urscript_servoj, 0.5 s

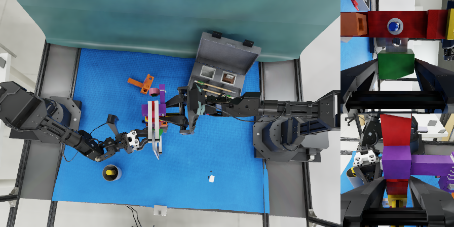R joints -5 -10 33 130 12 -133, 1 12 291, -11 96 -25, 99 12 0, 30. L joints -29 11 46 -59 -68 -62, -56 36 183, 40 -92 -5, 1 -5 100, 48. Camera -195 -21 1047, 25 1 -97, 8 -100 1
servoj([-0.0799, -0.1685, 0.5793, 2.2631, 0.2168, -2.3175]) # right
rq_move(140) # right
servoj([-0.5122, 0.1855, 0.8036, -1.0292, -1.1935, -1.0752]) # left
rq_move(72) # left

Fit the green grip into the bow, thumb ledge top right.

servoj([-0.0756, -0.1673, 0.5772, 2.2462, 0.2182, -2.3015]) # right
rq_move(255) # right
servoj([-0.4768, 0.1808, 0.8168, -1.0365, -1.2027, -1.0801]) # left
rq_move(239) # left
